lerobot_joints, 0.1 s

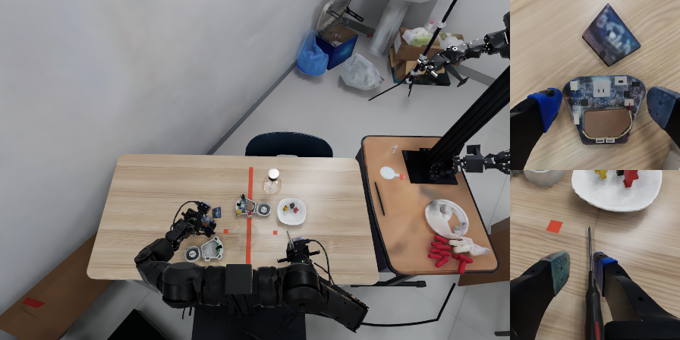R joints -20 49 -39 94 44 -18 12, 230 -187 73, 81 18 -56, 23 -97 1, 18. L joints -29 -43 63 64 -51 -8 20, 336 178 28, 49 -29 -82, -51 -86 0, 72. Camera -127 -34 1291, 49 1 -87, 2 -100 1
{"right_j1.pos": -19.6, "right_j2.pos": 49.3, "right_j3.pos": -38.5, "right_j4.pos": 93.9, "right_j5.pos": 44.3, "right_j6.pos": -18.4, "right_j7.pos": 12.0, "right_grip.pos": 20, "left_j1.pos": -29.3, "left_j2.pos": -42.9, "left_j3.pos": 62.7, "left_j4.pos": 64.3, "left_j5.pos": -51.1, "left_j6.pos": -7.6, "left_j7.pos": 20.2, "left_grip.pos": 78}

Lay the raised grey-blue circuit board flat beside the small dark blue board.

{"right_j1.pos": -12.2, "right_j2.pos": 44.3, "right_j3.pos": -39.5, "right_j4.pos": 96.7, "right_j5.pos": 44.0, "right_j6.pos": -24.2, "right_j7.pos": 0.6, "right_grip.pos": 19, "left_j1.pos": -29.3, "left_j2.pos": -41.5, "left_j3.pos": 63.2, "left_j4.pos": 62.4, "left_j5.pos": -50.6, "left_j6.pos": -7.9, "left_j7.pos": 19.8, "left_grip.pos": 93}
